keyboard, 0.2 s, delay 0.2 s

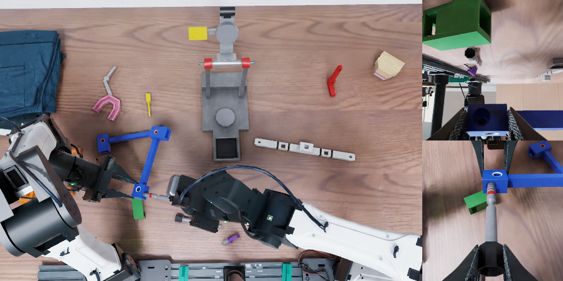R -65 752 131, -75 64 19, 24 -1 97, 16. L -184 799 165, 80 57 -20, 23 1 97, 31. Camera 891, 0 94 33, 100 0 0

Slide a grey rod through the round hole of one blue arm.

R> a13 r3 w6 i1 e1 j1 x2 L> x2
